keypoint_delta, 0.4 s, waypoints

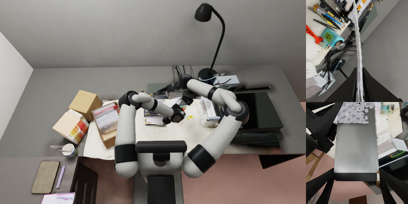R 225 899 567, 17 98 -9, 50 -1 86, 72. L 133 1003 579, -9 57 82, -65 -66 39, 10. Camera 1226, -1 85 52, 100 1 0

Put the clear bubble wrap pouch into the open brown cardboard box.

R464531518520500534480502463 L483505505508506497495493504
